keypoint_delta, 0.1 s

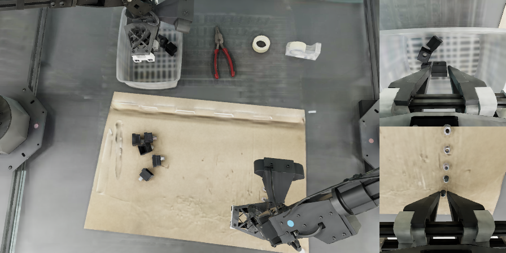R 127 765 -27, -2 100 0, 99 2 -11, 7. L -118 725 385, 13 99 0, -3 1 -100, 28. Camera 788, -4 97 24, 100 4 0

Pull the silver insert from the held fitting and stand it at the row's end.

R503504501510501502495500503 L497504497495501480497501515
